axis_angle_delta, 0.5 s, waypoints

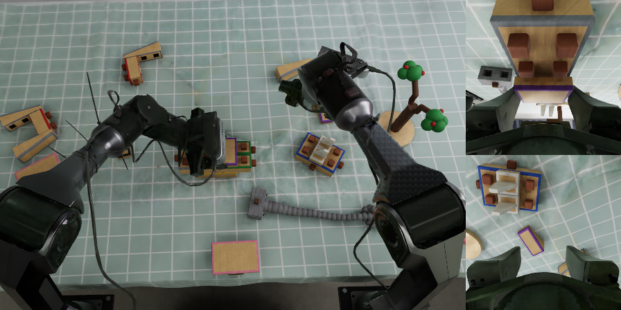R 407 -194 135, 29 -14 -95, 42 91 -1, 56. L 329 5 82, 0 -64 -77, 100 -1 0, 63. Camera 3 -12 856, 38 -1 -93, -3 -100 0

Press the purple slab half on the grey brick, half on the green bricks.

right position: 0.0 0.0 0.0; gripper: 5.7
left position: -0.4 0.4 -2.1; rotation: 0.88 0.44 -0.17 2.8; gripper: 2.2
